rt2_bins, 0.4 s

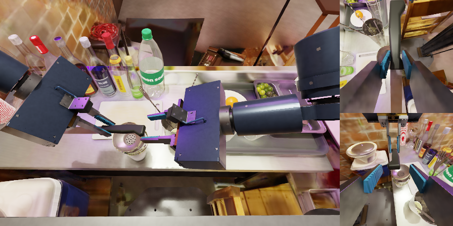R 320 50 295, 16 87 -47, 98 -18 0, 51. L 334 158 272, -8 -57 -82, -99 14 1, 22. Base. Head 0 57. Camera 153 3 618, 54 1 -84, -1 -100 -1

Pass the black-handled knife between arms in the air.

0 129 137 122 128 128 128 117 128 128 128 128 128 128 255 128 128 128 128 128
